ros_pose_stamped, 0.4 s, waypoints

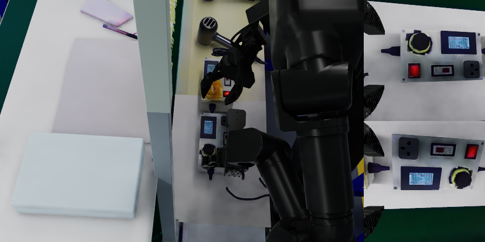R 161 -120 125, 37 27 -89, 92 0 38, 76. L 132 123 124, 9 -29 -95, -100 0 -10, 77. Camera 212 715 1347, 4 -52 -85, -100 -7 0
right_pose: {position: {x: 0.1608, y: -0.1199, z: 0.1254}, orientation: {x: 0.667, y: 0.707, z: 0.231, w: 0.042}}
right_gripper: {position: 0.0756}
left_pose: {position: {x: 0.1321, y: 0.1231, z: 0.1237}, orientation: {x: 0.692, y: -0.705, z: 0.138, w: 0.069}}
left_gripper: {position: 0.0767}

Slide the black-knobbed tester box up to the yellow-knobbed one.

right_pose: {position: {x: 0.1625, y: -0.1207, z: 0.1262}, orientation: {x: 0.667, y: 0.707, z: 0.230, w: 0.044}}
right_gripper: {position: 0.0748}
left_pose: {position: {x: 0.1353, y: 0.1246, z: 0.1248}, orientation: {x: 0.693, y: -0.704, z: 0.139, w: 0.065}}
left_gripper: {position: 0.0760}
